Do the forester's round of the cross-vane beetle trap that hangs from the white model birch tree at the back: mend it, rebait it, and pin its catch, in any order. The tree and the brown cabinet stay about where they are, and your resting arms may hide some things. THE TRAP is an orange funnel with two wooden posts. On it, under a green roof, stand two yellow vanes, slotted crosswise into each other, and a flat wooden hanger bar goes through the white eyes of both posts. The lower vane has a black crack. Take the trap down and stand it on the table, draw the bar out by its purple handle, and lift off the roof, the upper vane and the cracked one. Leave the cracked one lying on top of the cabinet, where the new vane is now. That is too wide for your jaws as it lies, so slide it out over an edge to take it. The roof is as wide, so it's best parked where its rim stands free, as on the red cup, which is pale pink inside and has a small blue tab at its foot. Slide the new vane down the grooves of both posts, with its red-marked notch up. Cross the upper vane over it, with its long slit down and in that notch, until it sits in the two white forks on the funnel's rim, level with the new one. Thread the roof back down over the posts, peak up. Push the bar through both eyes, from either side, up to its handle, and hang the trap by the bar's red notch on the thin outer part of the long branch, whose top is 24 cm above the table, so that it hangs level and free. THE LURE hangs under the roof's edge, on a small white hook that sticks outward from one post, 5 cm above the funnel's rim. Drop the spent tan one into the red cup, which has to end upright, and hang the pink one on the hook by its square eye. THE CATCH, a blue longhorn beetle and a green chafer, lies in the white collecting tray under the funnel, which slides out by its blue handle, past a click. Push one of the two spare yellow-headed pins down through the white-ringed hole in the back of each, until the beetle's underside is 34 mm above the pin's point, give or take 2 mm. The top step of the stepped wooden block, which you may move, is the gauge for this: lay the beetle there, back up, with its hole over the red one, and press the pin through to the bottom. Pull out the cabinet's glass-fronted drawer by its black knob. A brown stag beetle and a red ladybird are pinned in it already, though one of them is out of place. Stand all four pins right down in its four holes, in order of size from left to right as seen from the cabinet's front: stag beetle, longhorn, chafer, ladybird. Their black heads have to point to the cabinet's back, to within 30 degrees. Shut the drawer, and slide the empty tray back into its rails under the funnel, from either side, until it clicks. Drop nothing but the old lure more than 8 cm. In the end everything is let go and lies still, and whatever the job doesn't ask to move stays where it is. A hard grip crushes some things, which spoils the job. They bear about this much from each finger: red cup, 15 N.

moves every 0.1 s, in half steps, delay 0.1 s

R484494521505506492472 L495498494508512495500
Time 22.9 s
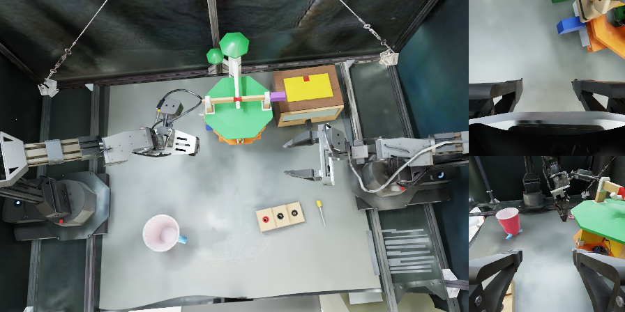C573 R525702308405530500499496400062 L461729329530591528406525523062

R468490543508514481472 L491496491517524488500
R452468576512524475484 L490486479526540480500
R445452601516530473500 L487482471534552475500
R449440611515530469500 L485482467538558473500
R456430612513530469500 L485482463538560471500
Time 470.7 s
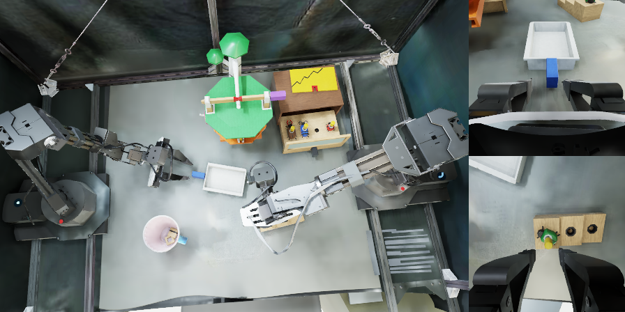C573 R517731273499600502402500480028 L461747312588545483519500598038

R502498504 L499506490
R502498504 L499506490
R504498504 L499506490
L499506490
R502498502 L497506490
R502498504 L497506494
R504498502 L498502498
R502498504 L498502496
R504498502 L498502496
L498502498
L498502498
R502498502 L498502498
R504498502 L498502498
L498502498
L498502498
R502496500 L498502498
R502496502
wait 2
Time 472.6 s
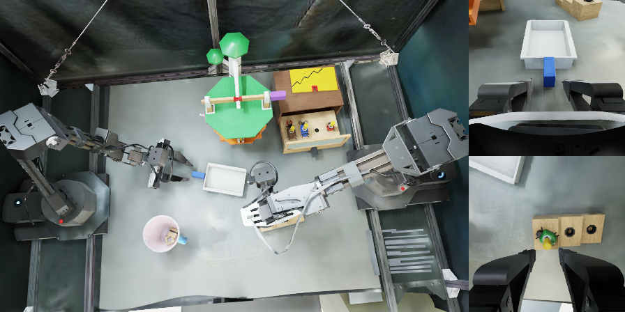C573 R518732273500600503402500479028 L461748312587545482520501598038

R502502500
R504508500
R502506500502500500500
R500508500
R500514500
R500512500
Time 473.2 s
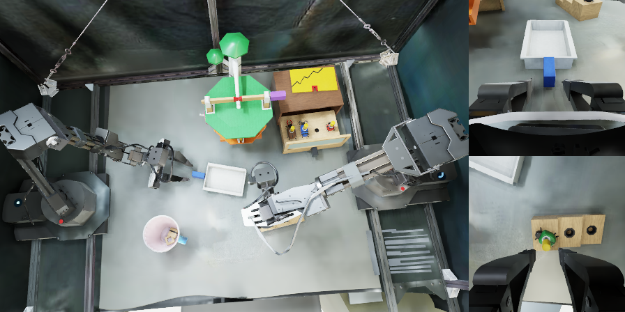C573 R518733273499600503402500480028 L461748312587545482520501598038

R502516498
R502518500
R502514500
R502516500
R498518498500498502500
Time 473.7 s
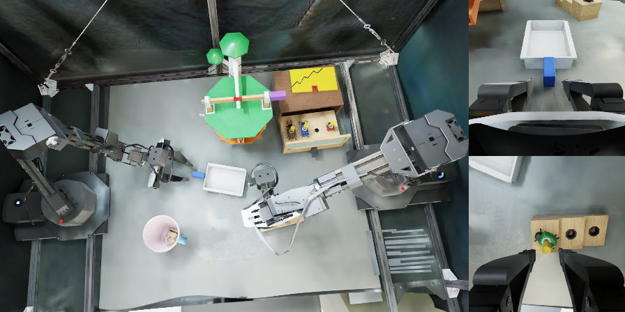C573 R518735273499600503402500480028 L461748312587545482520501598038

R498516500
R500510500
R500506502
R500504502
R500504502
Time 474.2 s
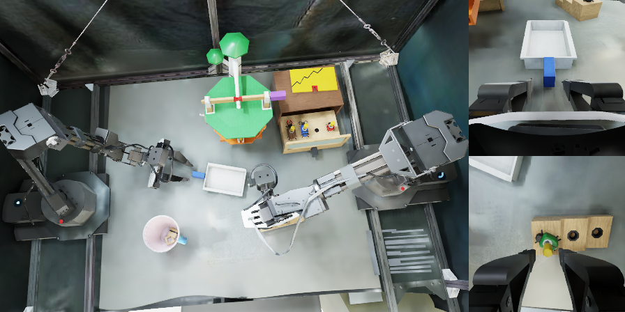C573 R518737273498600503402499479028 L461748312587545482520501598038

R502506502
R502504500
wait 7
R500502500500502500472
R500502500500502500472
R500500500500500500485
R500500498500500500488
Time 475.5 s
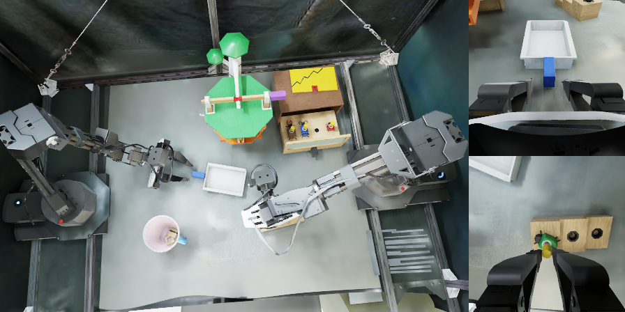C573 R518737273499600503402499479012 L461748312587545482520501598038

R500500500500500500488
R500500500500500500488
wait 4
R500478500
R500456500
R500436500
R496422496
R499422506498504504490
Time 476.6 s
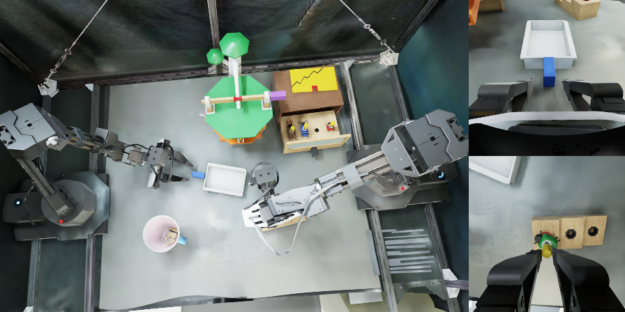C573 R519731274501600504402502479012 L461748312587545482520501598038

R503424516498508504490
R514442541496518504490
R521460562496526504490
R526478572496528504490
R536482571498530502490
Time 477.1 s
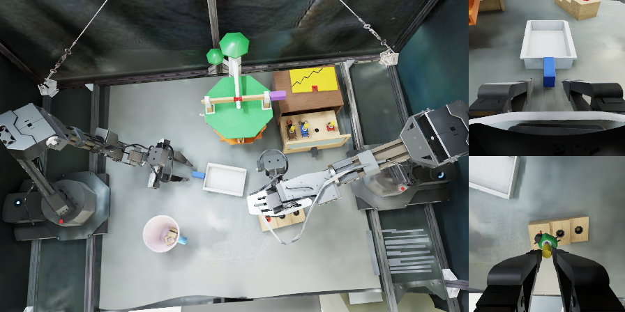C573 R522722280500600504401501488012 L461748312587545482520501598038

R542478569498530502490
R548476570498532502490
R532484547498522500490
R532480545498520500490
R537474553500524500490
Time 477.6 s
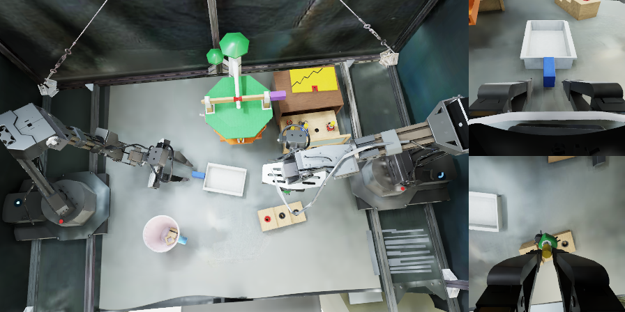C573 R530718293500600503400500508012 L461748312587545482520501598038

R544468566500530500490
R532478547500522500490
R530480548500522500490
R533476555500522500490
R538470571500528500490
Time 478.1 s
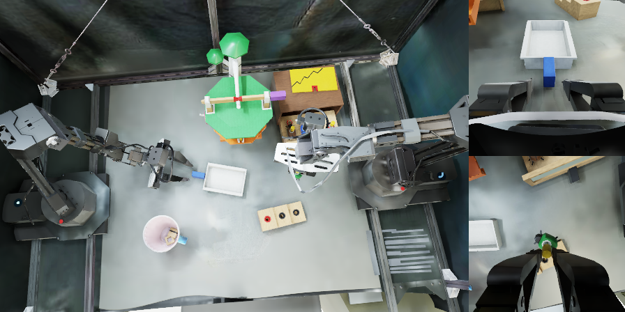C573 R538713305500600503403500526012 L461748312587545482520501598038

R529480552500520500490
R527484552500520500490
R529484558500522500490
R534480573500528498490
R525486552500520498490
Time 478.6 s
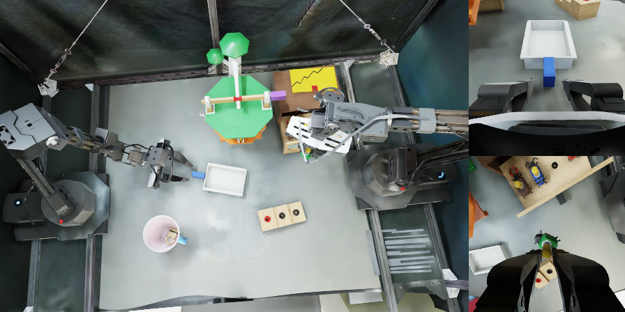C573 R545708319501600503409499542012 L461748312587545482520501598038

R525490552500520500490
R527490562500524502490
R533490575500530502490
R537500575498534500490
R539508575498538500490
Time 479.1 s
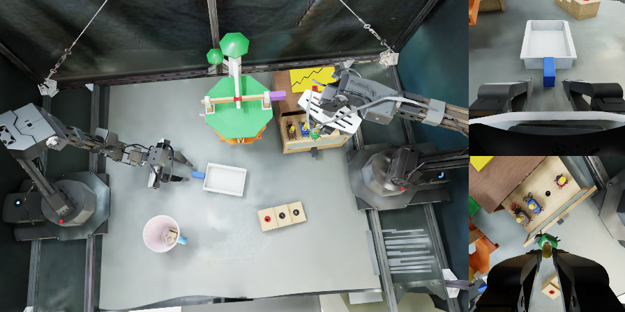C573 R551706332501600503419499559012 L461748312587545482520501598038

R529508554498530500490
R526518544500530500490
R526528540498536500490
R525536534498538500490
R522540526498536500490
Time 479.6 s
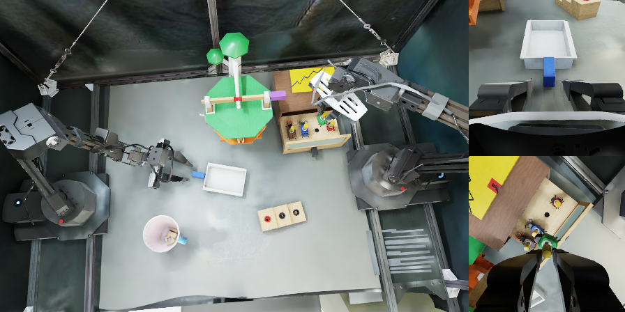C573 R557710343501600503437498578012 L461748312587545482520501598038

R516540517498528498490
R511538511496522498490
R509526509498512498490
R506524505498508498490
R504524504498506500490
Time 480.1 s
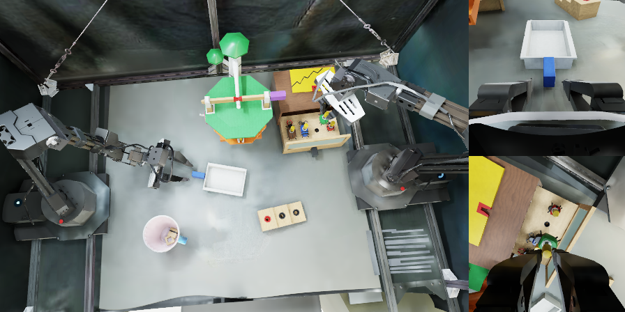C573 R559717345501600502448499585012 L461748312587545482520501598038

R504524504
R504516504
R502516502
R502518504
R500520504
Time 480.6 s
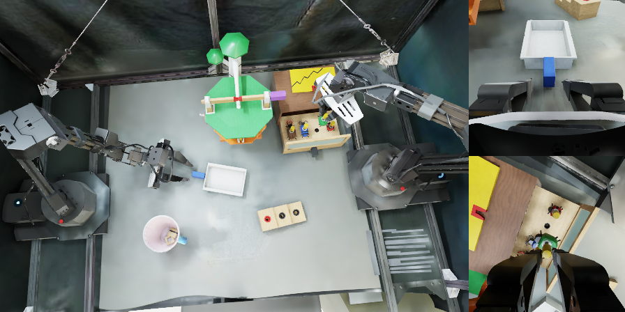C573 R559720345500600502449499586012 L461748312587545482520501598038

R502520502
R502514504
R502510502
R502506502
R502506502
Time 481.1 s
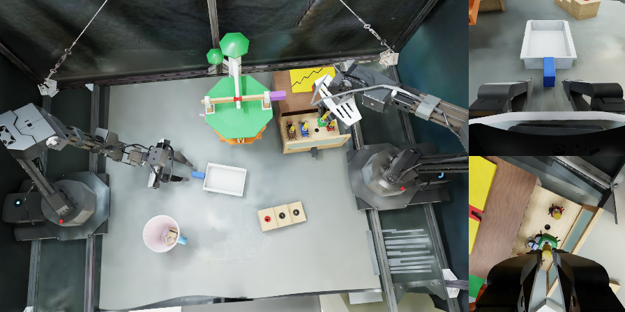C573 R559722345500600502449499586012 L461748312587545482520501598038

R504504502
R502504502
R502504502
R504504502
R502504502
R502504502
R504504502
R502504502
R502504502
R502504502
R502504502
R502504502
R504504502
R502504502
R502504502
R502502502
R502504502
R502504502
R502504502
R502504502
hold
R504510502
R504514502498502496490
R506516499
R504516500
R504518500498498498490
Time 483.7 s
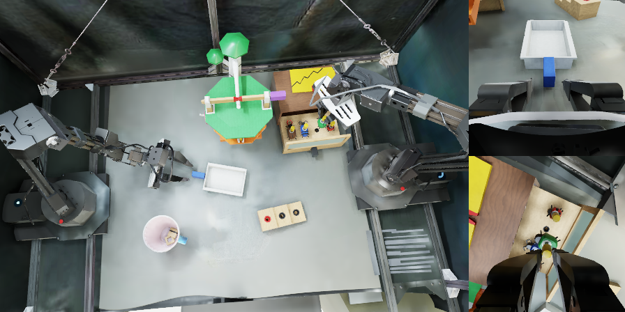C573 R560724345502600501449500586012 L461748312587545482520501598038

R502516500
R502516502
R504516502500498498490
R504516500
R504516502
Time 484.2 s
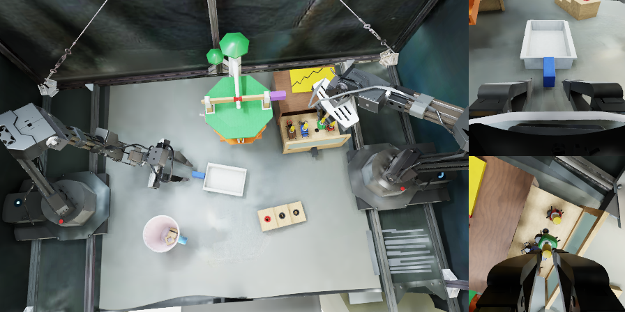C573 R560727345502600500449501586012 L461748312587545482520501598038

R502516502
R502516500
R502514502
R502514500
R502512500
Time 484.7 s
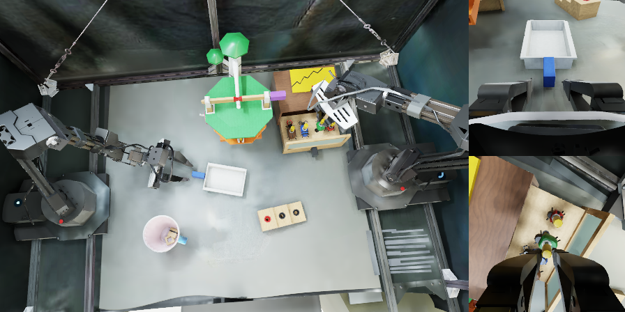C573 R560730345503600500449501586012 L461748312587545482520501598038

R502514500
R502514500
R502516500
R504520498498498498490
R506518497
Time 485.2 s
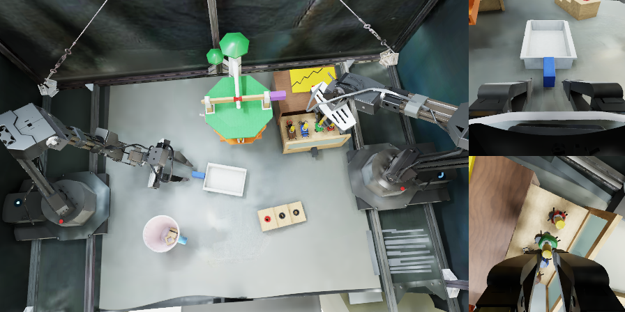C573 R559733345502600500448501586012 L461748312587545482520501598038

R506516497
R506518499
R506516497
R506518497
R506518497
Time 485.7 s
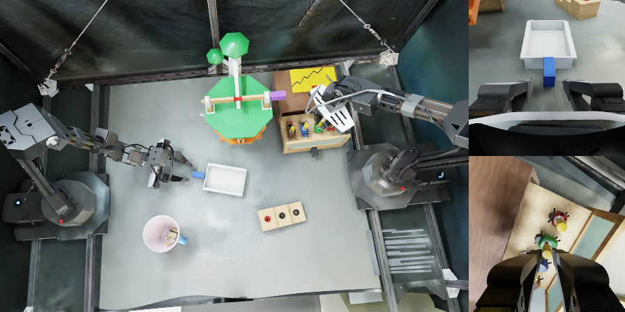C573 R559736345502600500448501585012 L461748312587545482520501598038

R506516499
R500500500500500500490
R500500500
hold
R502504498
R500502498500500500519
R502504496498500500518
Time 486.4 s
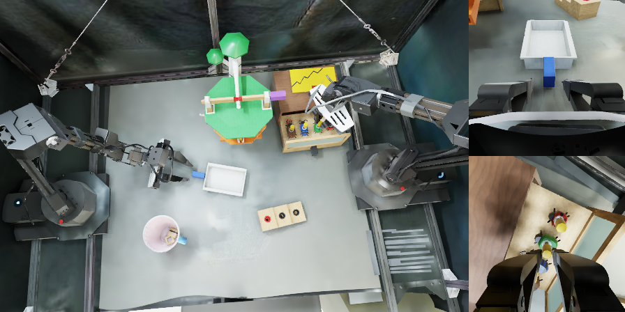C573 R559736346502600501448500585015 L461748312587545482520501598038

R502502498498500500514
hold
hold
hold
hold
hold
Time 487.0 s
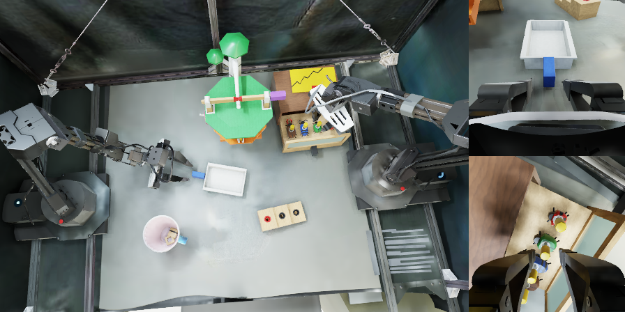C573 R559736346501600501448500585029 L461748312587545482520501598038

hold
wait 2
R502478498
R502454498
R493432487508488497500
R483424471514478497500
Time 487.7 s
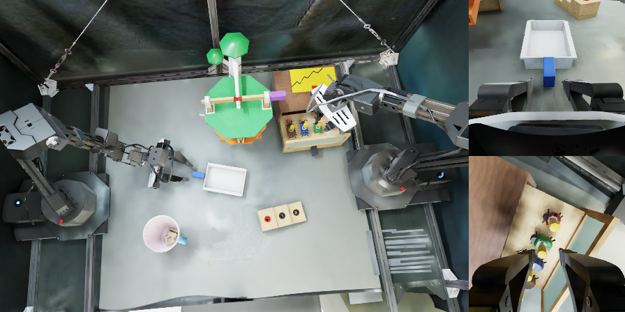C573 R561733344504600499447502585029 L461748312587545482520501598038

R478432434520460494500
R478444408525446492500
R487476393527438490500
R498508388529434485500
R506538409533436483500
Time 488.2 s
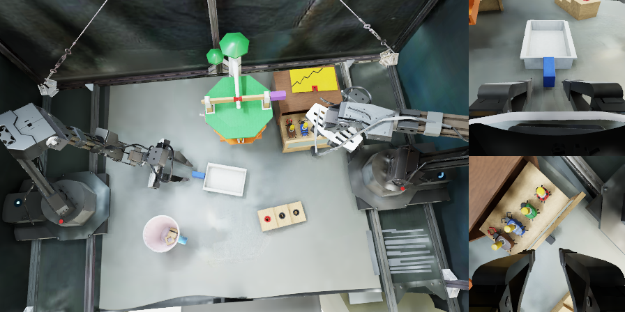C573 R558724324508598519419495558029 L461748312587545482520501598038

R504554429539434485500
R495560464545436486500
R487560485547436488500
R490556499545442488500
R496552504541448488500
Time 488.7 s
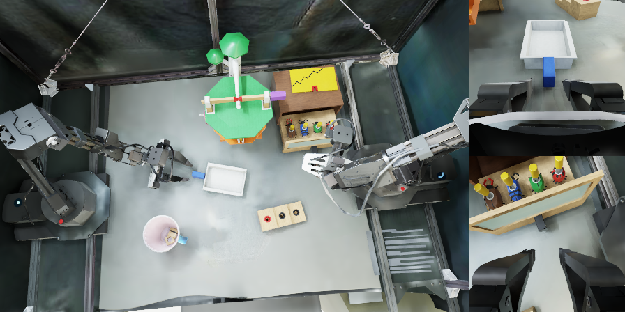C573 R558735316503587549402494517029 L461748312587545482520501598038

R503544506533458491500
R505540508526466494500
R503536510516478497500
R501534512510486499500
R497534514506494499500
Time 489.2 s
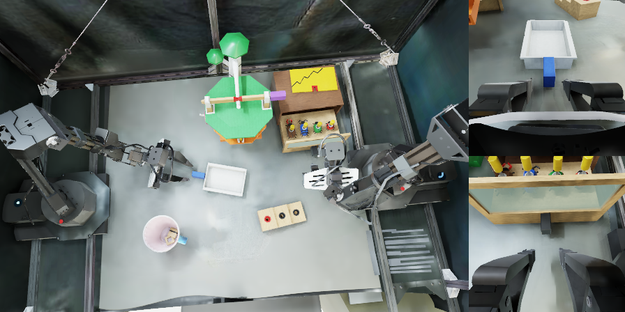C573 R559745317493576565401500490029 L461748312587545482520501598038

R497534514
R499522510
R503510506
hold
hold
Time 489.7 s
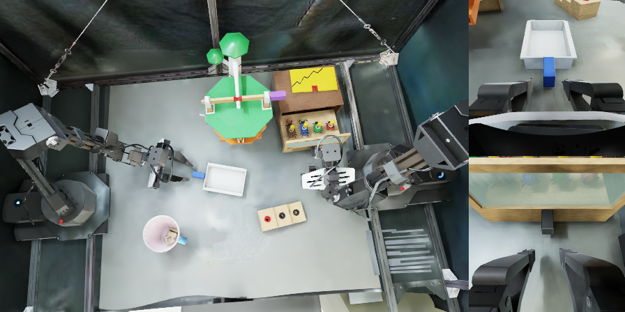C573 R558750319492575566401501488029 L461748312587545482520501598038

hold
hold
hold
hold
hold
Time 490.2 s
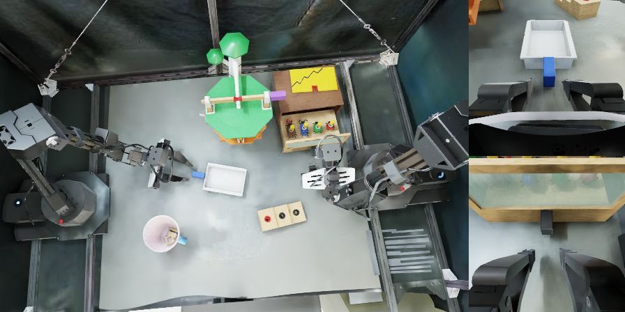C573 R558750319492575566401500488029 L461748312587545482520501598038

hold
R500500500500500500471
R500498500500500500471
R500500500500500500484
hold
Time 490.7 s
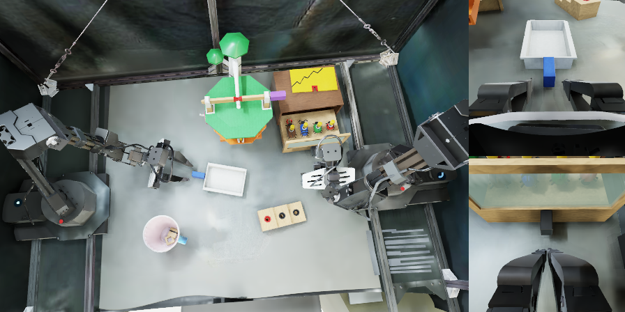C573 R559750319492575566401500488000 L461748312587545482520501598038

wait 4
R499498506
R499498512
R497496514
R497496516500500502500
R497496516
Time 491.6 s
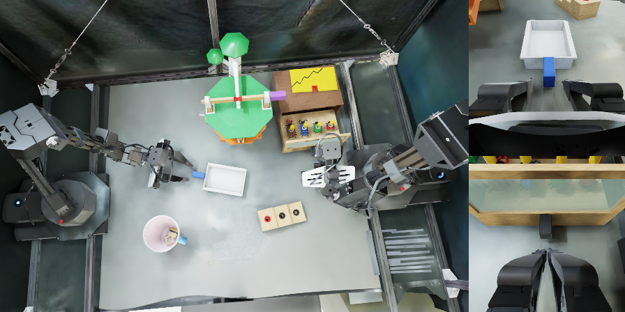C573 R559750322492574567401501488000 L461748312587545482520501598038

R495496514
R497498514
R495498516
R497498514
R497498514
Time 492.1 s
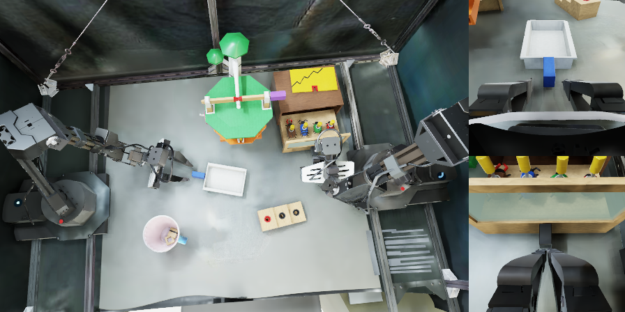C573 R558750324492574567401500488000 L461748312587545482520501598038

R497498516500498502500
R497498516
R497498516
R495496516
R495496514
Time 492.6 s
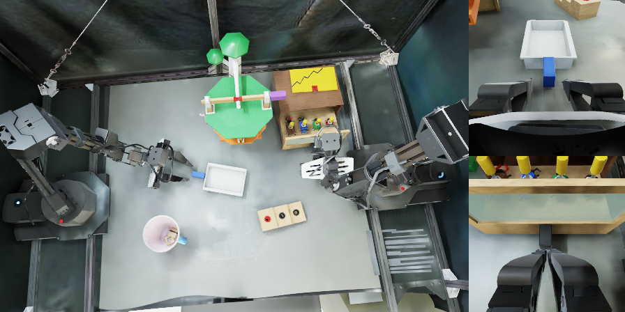C573 R558750327491574567401500487000 L461748312587545482520501598038

R497496516
R497498516
R497498516
R497498516
R498498518
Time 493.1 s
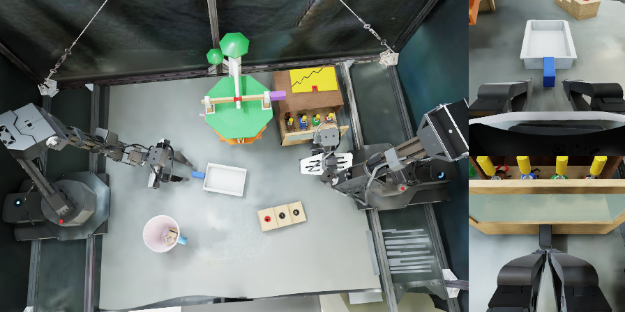C573 R557749330491574567401500487000 L461748312587545482520501598038

R497498516
R497498516
R497498516
R497498516
R495498516
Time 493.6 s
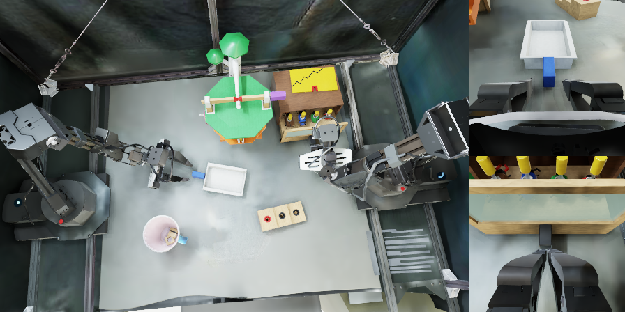C573 R557750334491574567401500487000 L461748312587545482520501598038

R498498518
R497498516
R497496516
R498496518
R495496516
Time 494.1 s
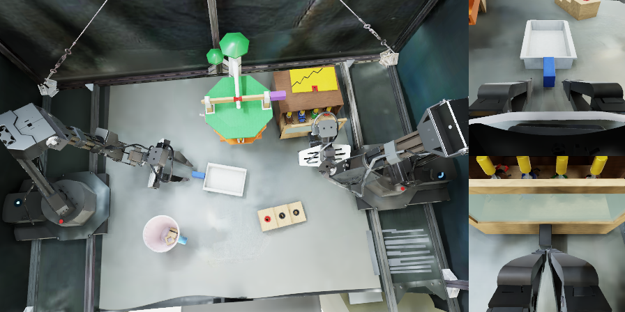C573 R557750337491574567401500487000 L461748312587545482520501598038

R495498516
R495498516
R495498516
R495496516
R496496518
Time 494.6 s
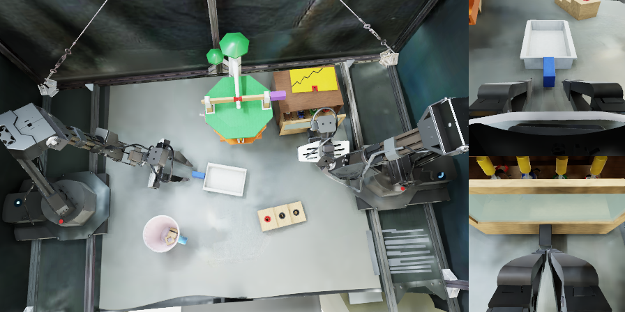C573 R556750340491574567401500487000 L461748312587545482520501598038

R495496516
R495496516
R493498517
R493496517
R493496517
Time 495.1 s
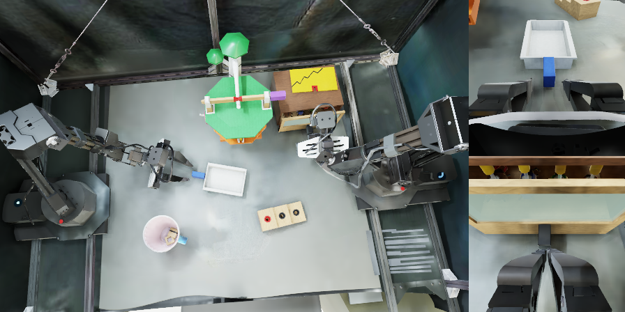C573 R556750343491574566401500487000 L461748312587545482520501598038

R494496519
R491496517
R492496519
R490496519
R491496517
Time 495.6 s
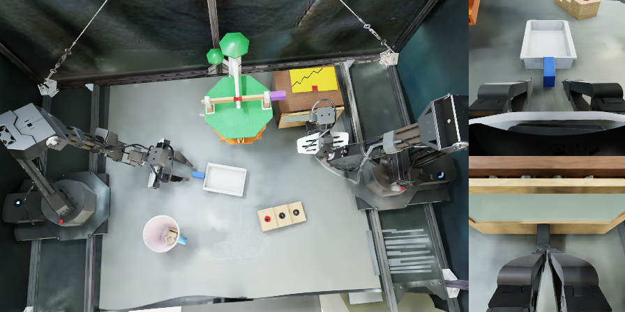C573 R556750346491574566401500487000 L461748312587545482520501598038

R489496517
R490496519
R500500500500500500500
R500500500
hold
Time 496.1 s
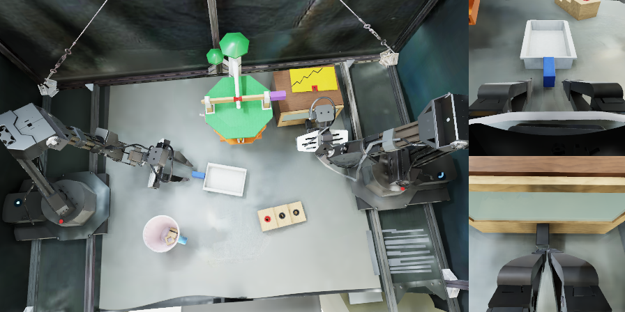C573 R556750347491575566401500486000 L461748312587545482520501598038

hold
hold
hold
R502492478500500500540
R504486451498498500540
R477486444490480503531
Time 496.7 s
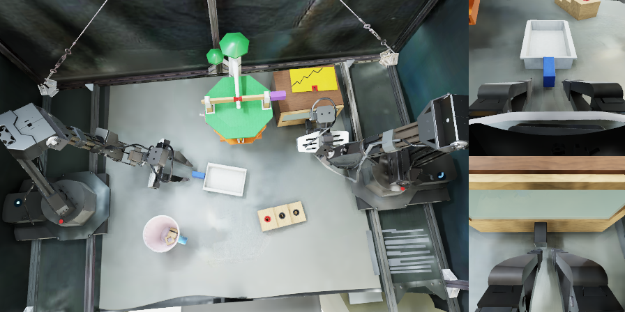C573 R557750346492575566401501487020 L461748312587545482520501598038

R450490450482464506512
R427490468475446512500
R412488480473434516500
R415476493478428524500
R419462497485426531500
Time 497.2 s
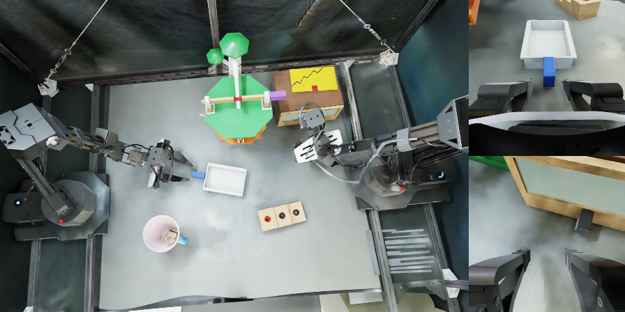C573 R545748337467582547412492452041 L461748312587545482520501598038

R438442497495428537500
R453428494503428540500
R465412495516430541500
R474404496524432542500
R475398510530436544500
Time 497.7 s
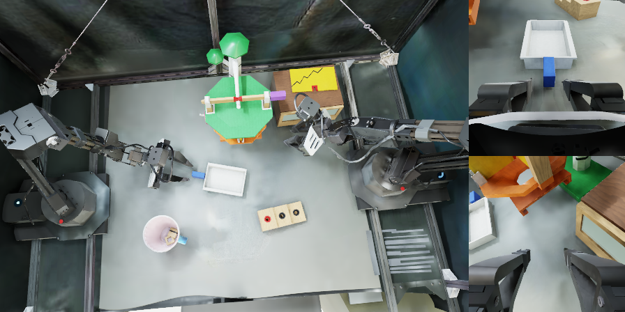C573 R533735337429568518456476413041 L461748312587545482520501598038

R470394525534440545500
R472400549534452543500
R473408563532460541500
R475432558523472536500
R474452550519480529500
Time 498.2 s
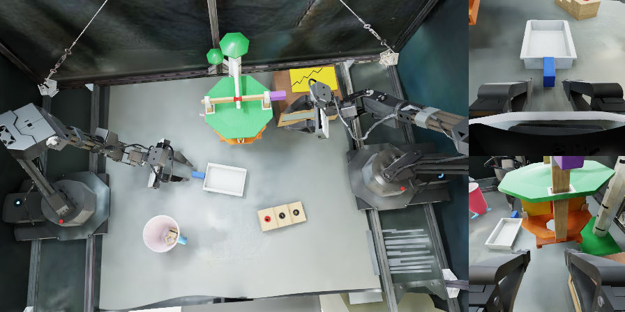C573 R529717344410543498499493400041 L461748312587545482520501598038

R467474531510490519500
R462488519505496514500
R459498510503498510500
R456500504503498508500
R468494505503500506500
